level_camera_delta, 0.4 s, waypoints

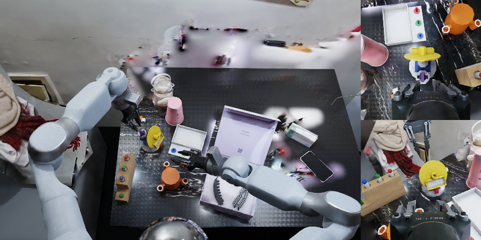R -3 1225 512, -73 54 42, 58 17 80, 45. L -168 1209 638, 22 97 -10, -41 0 -91, 27. Camera 1344, 1 87 49, 100 -1 0

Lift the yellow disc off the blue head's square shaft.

R458513569527479513495 L500499502500500500501
